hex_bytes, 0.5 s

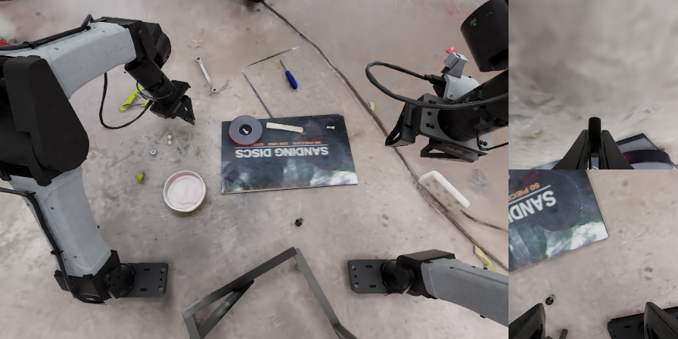R 277 346 177, -7 99 11, 95 10 -30, 64. L -179 523 350, 34 93 -11, 47 -7 88, 9. Camera 567, 1 94 35, 100 -1 0

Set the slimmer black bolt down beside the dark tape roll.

5FC6C2A097F166E98E7F36F582D82F7549059E9F99
